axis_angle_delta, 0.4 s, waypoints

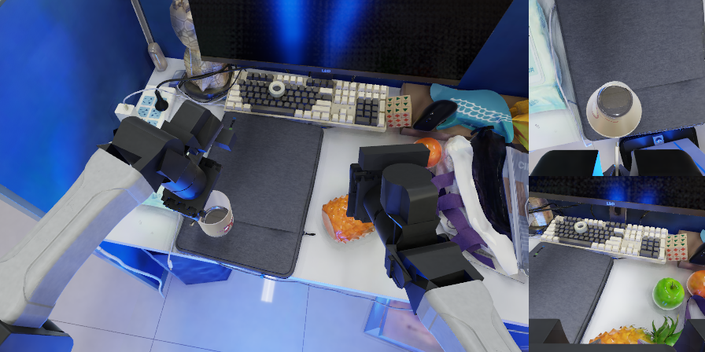R 466 -132 186, 83 21 -52, 25 -97 0, 39. L 364 168 173, 22 -5 -97, -21 -98 0, 3. Camera 159 -20 763, 47 12 -88, 20 -98 -2

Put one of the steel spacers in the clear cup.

right position: 0.0 0.0 0.0; rotation: -0.38 0.93 -0.02 0.1; gripper: 3.9
left position: 2.4 -0.7 0.5; rotation: -0.28 -0.96 0.02 5.9; gripper: 0.0
